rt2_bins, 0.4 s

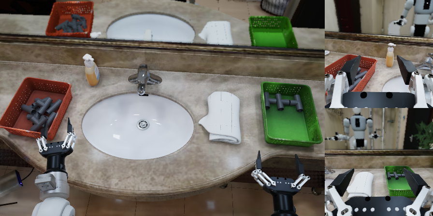R 427 -315 265, 100 -3 2, -3 -100 0, 103. L 491 355 239, 97 24 1, 24 -97 1, 69. Camera 63 -14 1001, 55 5 -83, 8 -100 0

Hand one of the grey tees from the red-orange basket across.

0 128 128 128 128 128 128 0 171 179 120 129 130 154 153
